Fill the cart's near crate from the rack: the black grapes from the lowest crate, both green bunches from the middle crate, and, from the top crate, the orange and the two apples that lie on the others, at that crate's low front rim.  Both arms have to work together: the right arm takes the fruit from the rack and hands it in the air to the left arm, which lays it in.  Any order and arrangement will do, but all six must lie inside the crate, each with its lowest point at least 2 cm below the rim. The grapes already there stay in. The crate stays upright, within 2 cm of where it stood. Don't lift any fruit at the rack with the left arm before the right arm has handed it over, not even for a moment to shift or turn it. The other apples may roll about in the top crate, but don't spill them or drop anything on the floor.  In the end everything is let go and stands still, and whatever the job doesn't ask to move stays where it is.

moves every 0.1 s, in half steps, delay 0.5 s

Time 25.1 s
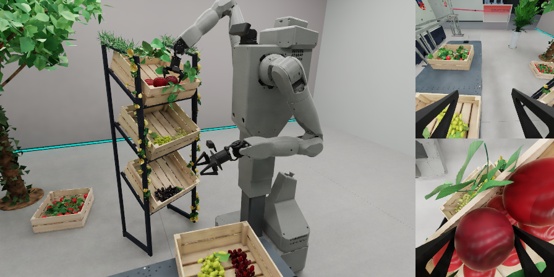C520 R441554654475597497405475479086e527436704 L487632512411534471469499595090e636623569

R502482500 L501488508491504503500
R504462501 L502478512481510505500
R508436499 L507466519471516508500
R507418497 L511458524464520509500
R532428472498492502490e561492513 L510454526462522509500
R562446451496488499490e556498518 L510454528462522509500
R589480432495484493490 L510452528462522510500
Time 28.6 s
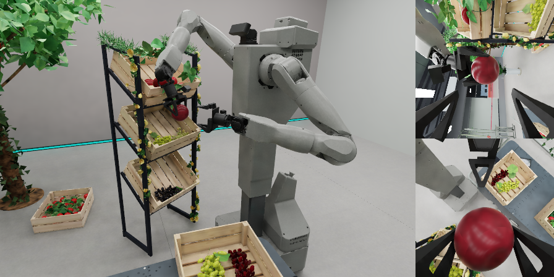C520 R466579558541588478454499411083e468467655 L487578550411496546497600502090e638604497

hold
hold
hold
hold
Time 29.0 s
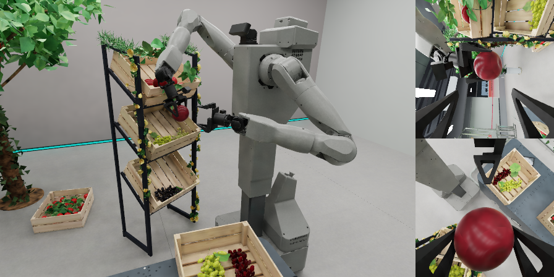C520 R466580560542588480455501411083e469467654 L486577549411496546496600502090e637604497

hold
L484502512
L466504523
L449498529
L442488526
L441490528
L443492530
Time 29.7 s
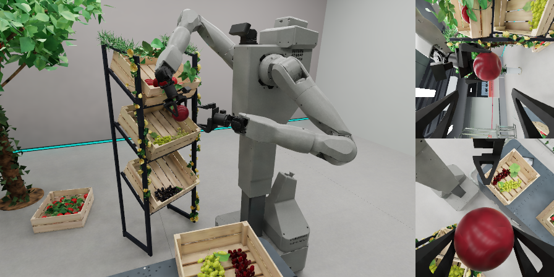C520 R466580559542588479455501411083e469466653 L486578549411496546496600502090e636605497

L444490526
L444488522
L448488521
L451488519
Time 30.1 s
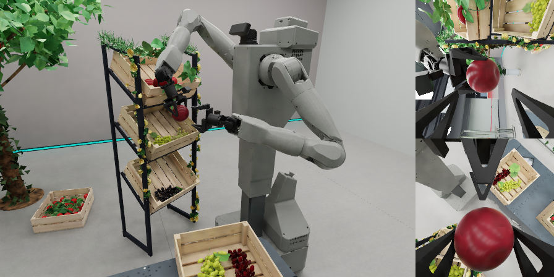C520 R466580559542588479455501411083e469466653 L478580556412497547497600502090e627611500

L468494511500498500477
L486496502500498500477
L496498499500500500486
L498498500500500500488
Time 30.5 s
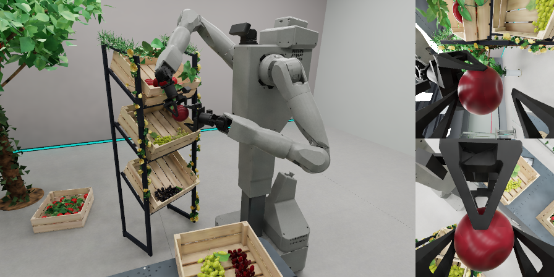C520 R466580559542588479455500411083e469466653 L468580561412496547497600502090e615617504

L498498500500500500488
L498498498500500500488
hold
hold
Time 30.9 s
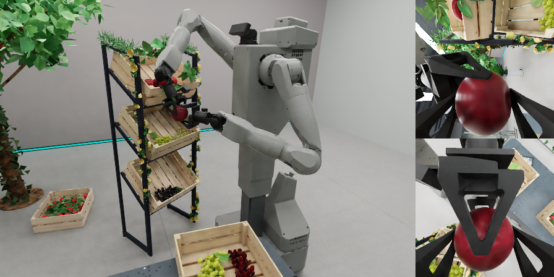C520 R465580559541589479455500411083e469466653 L463578563412495546496600502080e608620506

R502500500500500500514
R502500500500500500508
R502500500500500500506e515480480
R500498502e520474475
R482472511 L522520489
R471442516 L544542478
R464426539501510504500 L557578458501496490490
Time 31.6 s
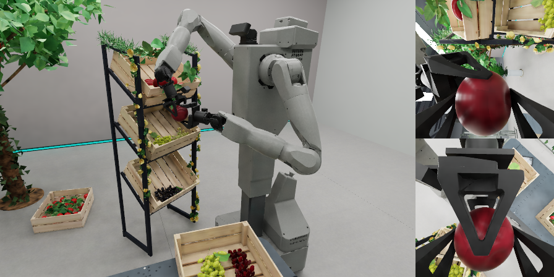C520 R465580559541589479455500411084e469466653 L463578563412495546496600502080e608620506

R459422557502518510500 L557602444501494480490
R471428571504522513500 L545606430505494468490
R485434573504522513500 L530610420506492460490
R491442573504524513500 L523614414507490456490
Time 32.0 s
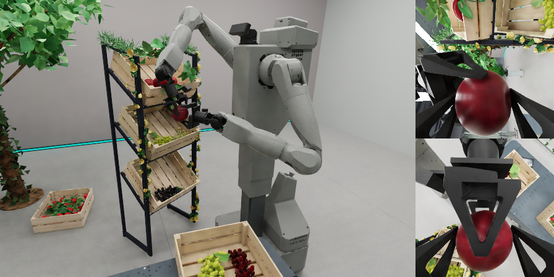C520 R467579559542588480455501411089e471463650 L464578563412495547495600502080e609620506

R491446573504526513500 L517606412507490456490
R493450574504526515500 L519606412509490455490
R495452572504524515500 L518606410507488456490
R495450572504524513500 L518606410507488456490
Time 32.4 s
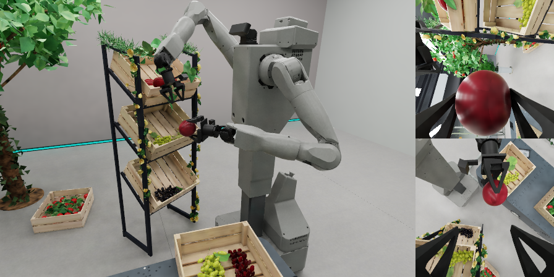C520 R461564569534592479447500415089e480453663 L474598550410507543510599506080e627612502

R493450572504524513500e566476573 L517606412508490457490
R494452570504526515500e566480573 L516602407508490457490
R496452570502524514500 L512600405507488456490
R490454577504526515500 L509594402504488458490
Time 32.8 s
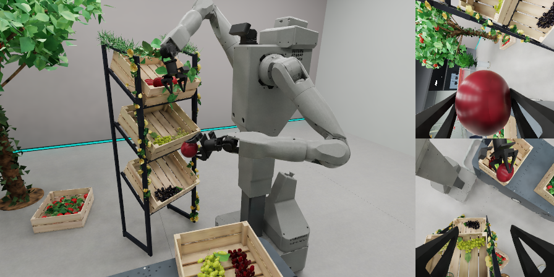C520 R460555584522595479434498425089e492445675 L477618533413532538539591513080e631606496

R486452579506526515500 L508594404506488460490
R471454583506528517500 L510598406508488459490
R463456585505530519500e564496556 L510598406507488456490
R447466583506530517500e544504547 L506594404506488458490
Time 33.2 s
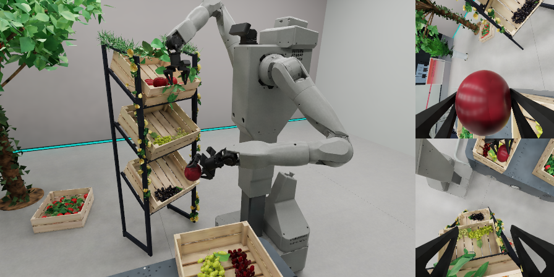C520 R460547597510598480423495437089e504440688 L481641516425556536565573522080e630603492

R436476577504528517500 L502590403508488461490
R427488570506526515500 L500602421507488465490
R422494563506524513500 L492612444507488469490
R420496559506524513500e489508504 L488624484506492475490
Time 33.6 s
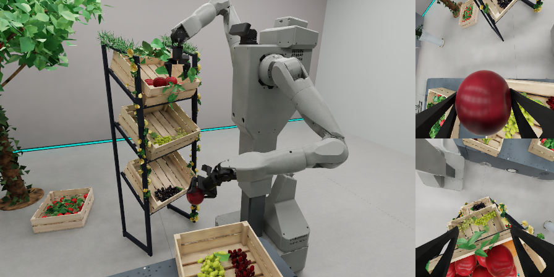C520 R457540610498599484414490449089e516436696 L484659501440573534580552529080e624603488

R420500561506524513500e483510508 L483628506505494481490
R451504541501514506500 L484576512503498490490
R481506521 L486524510
R497502506 L486490502
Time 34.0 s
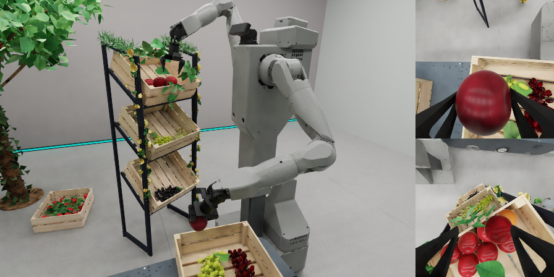C520 R444535627483598491407481468089e522437703 L488683481464587533590522538080e609606487

L492490489
R499500504 L495492493
R497500504 L496496499
hold
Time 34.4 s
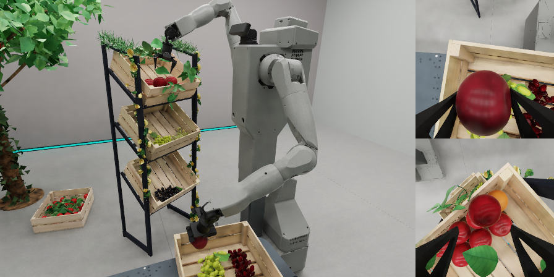C520 R432534636475597497406475479089e520438704 L488705482475590535591509542079e596613493

hold
hold
hold
R494522501 L495522505
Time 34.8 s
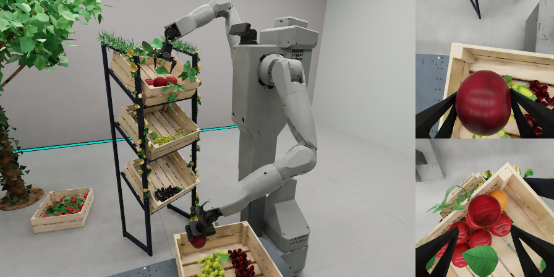C520 R432534636475597497406475479089e520439704 L487704482474590535591510541079e596613493

R490542500 L491544509
R488564502 L482572511
R490576502 L479594529
R490568500 L477598533502498500490
R492554499 L475590529
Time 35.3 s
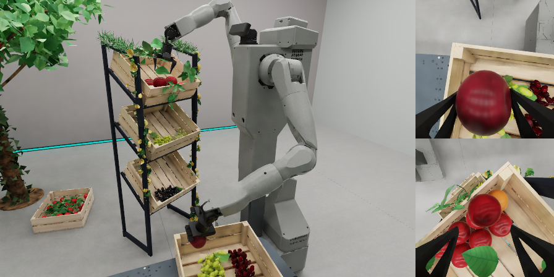C520 R431535636475597497406474479089e519439704 L486704481474590535591510541079e595613493

R494544499e464526509 L481574519
R492542499e466526511 L484558514
R496530499 L488548510
R500516502 L490546511
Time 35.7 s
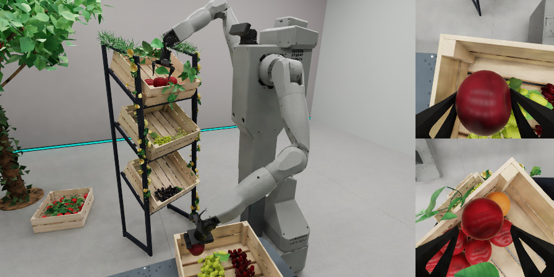C520 R428545636474596496406474479089e513441703 L484717483474590535591510541079e587616498

R502502500502500500479 L495528507500500498514
R502500500500500500479 L494512511500500498512
R502500500500500500484 L499506510500500500510
R502500498500500500485 L503506507
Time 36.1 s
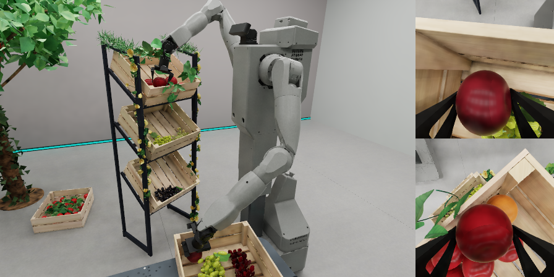C520 R426553636475597496406475479089e507445704 L481731486473590535590510542079e575619505

R502500500500500500485 L505506505
R502500500500500500485 L506506503
L503504505
L503504505
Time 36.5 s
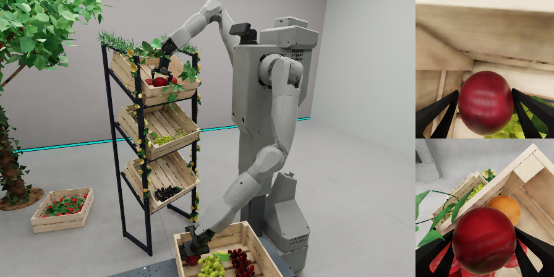C520 R426555636475597497406475479083e505446704 L479734485473590535590511542089e569618507

L501502504
hold
hold
hold
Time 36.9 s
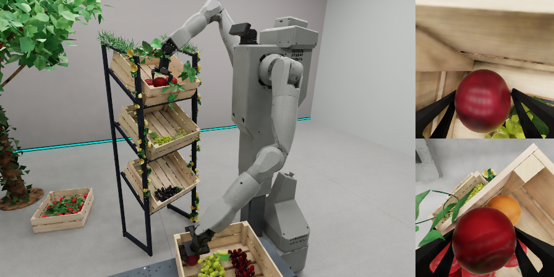C520 R426555636475597497406475479083e505446704 L479734485473589535590511542090e569618507

hold
R502482500 L503476494
R504462501 L505452491
R506436499 L514422486
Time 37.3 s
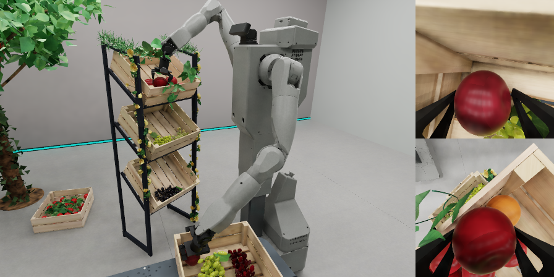C520 R426555636475597497406475479083e506446704 L479735486473590535590511542090e570619507

R505418495 L521404465
R534430473498494500490 L525390465495500503500
R562446449496488497490e535488509 L524386477497502506500
R587478430495482493490e515498510 L521386505496504514500
R596504423496482489490 L521390521495506519500
R581528417492478485490 L525396538494508525500
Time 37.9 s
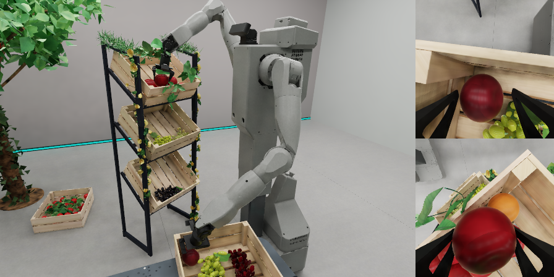C520 R429548637477597497405477479083e510444705 L480725487473589536590510542090e579618504

R566542409492472483490 L526402542494508527500
R544556411493470481490 L525404548494508529500
R528560419494472483490e413534463 L522400554494510529500
R517560424494474483490e413538461 L522396554493510531500
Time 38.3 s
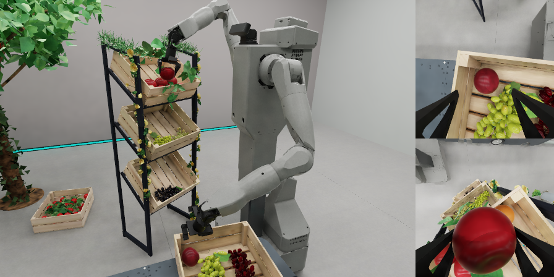C520 R439539627479598494407478471083e516441706 L482705484469589535590516541090e594615495

R514558423492472483490 L520392554493510533500
R511560425490472482490 L522390556493510533500
R513560427492474483490 L523390560493512533500
R515558425494474483490 L522384566493512535500
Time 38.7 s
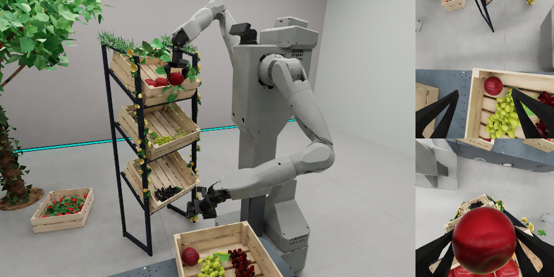C520 R455546608493599484412487454083e507444701 L485682494451581533586538535090e615608491

R513556425496474485490 L522382566493512535500
R514558423494472485490 L522380568492512537500
R515560423494472485490e430554427 L522380568492512537500
R515560423494472483490e435556422 L522380568492512537500
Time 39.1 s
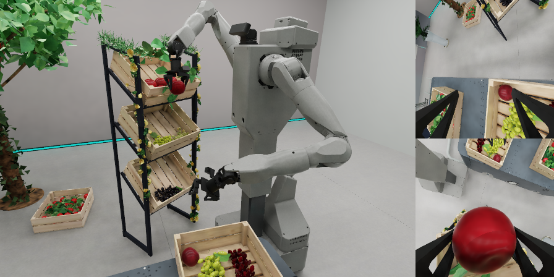C520 R458555595506598479420492440083e493450694 L486662502436570532577557530090e628602489

R515562423494472483490 L520380570492512537500
R514564419494472483490 L520378568492512537500
R519562416492472483490 L518376567494512538500
R512542447496482489490e486516417 L516376567494510538500
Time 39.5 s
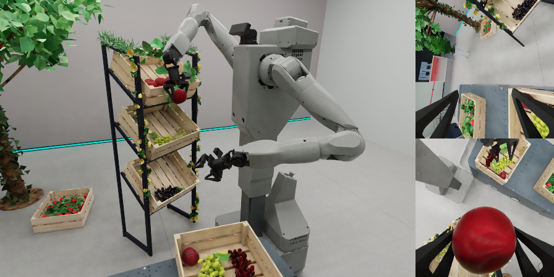C520 R462565578522595476434497425083e479457679 L489634515420549533557580520090e641595489

R503524482501494496490e511482441 L516376567492510537500
L509388560495510536500
R500484486 L500400555495510534500
R497494493e518476476 L480436541496506524500
